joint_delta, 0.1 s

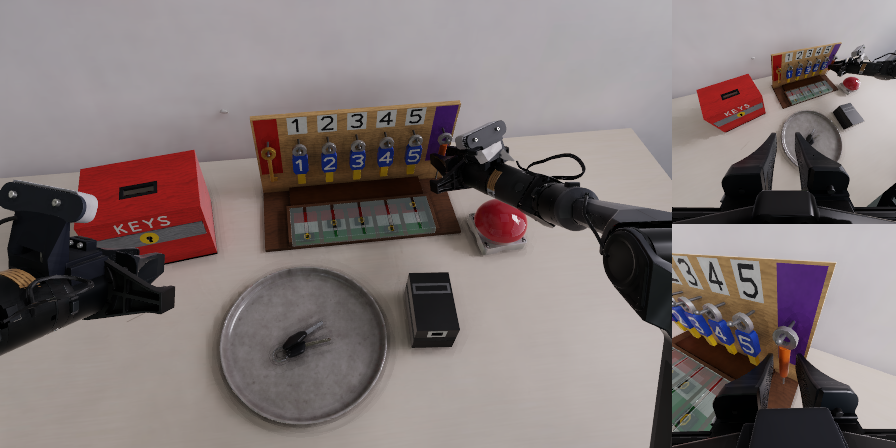R joints -10 134 -87 -59 -32 43, 612 -246 96, 84 41 -36, 43 -90 0, 29. L joints -10 64 -55 -22 42 22, 302 196 289, 67 -35 -65, -39 -92 9, 24. Camera 14 24 698, 61 -7 -79, -12 -99 0

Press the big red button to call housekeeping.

R485463557518484469499 L500500500500500500501
